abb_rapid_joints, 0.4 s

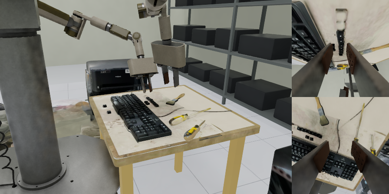R joints -15 77 -81 -113 -76 -131, 554 -96 153, 20 8 -98, 36 -93 -1, 46. L joints 26 65 -59 74 -53 70, 537 122 53, -1 -52 -85, 100 -2 1, 28. Camera 112 -884 421, 36 87 -35, 92 -38 0
T_ROB_R: MoveAbsJ [-14.9,76.9,-80.9,-112.9,-76.2,-130.5], vmax, fine, tool0;
T_ROB_R: g_MoveTo 45.9;
T_ROB_L: MoveAbsJ [25.9,65.4,-59.1,73.5,-53.3,70.4], vmax, fine, tool0;
T_ROB_L: g_MoveTo 27.6;

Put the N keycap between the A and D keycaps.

T_ROB_R: g_MoveTo 45.3;
T_ROB_L: MoveAbsJ [26.8,66.1,-57.0,72.6,-53.1,72.2], vmax, fine, tool0;
T_ROB_L: g_MoveTo 26.8;
